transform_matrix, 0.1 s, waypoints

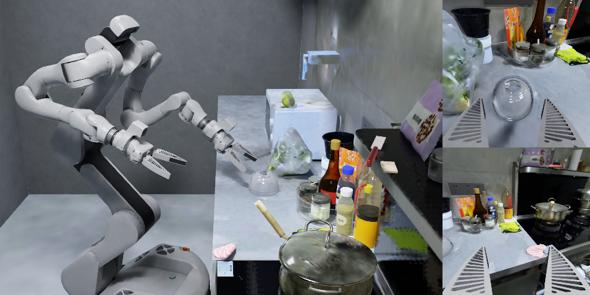R 346 -264 221, 94 -1 -34, 0 -100 3, 119. L 489 140 105, 80 -4 -60, -5 -100 0, 119. Camera 1023 -1664 864, -32 88 -34, 94 34 0
right matrix: 0.342 0.004 0.940 0.346 0.033 -0.999 -0.008 -0.264 0.939 0.033 -0.341 0.221; gripper: 0.119
left matrix: 0.600 -0.051 0.798 0.489 -0.030 -0.999 -0.041 0.140 0.799 0.001 -0.601 0.105; gripper: 0.119

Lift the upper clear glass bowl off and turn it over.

left matrix: 0.598 -0.049 0.800 0.494 -0.031 -0.999 -0.038 0.140 0.801 -0.002 -0.599 0.101
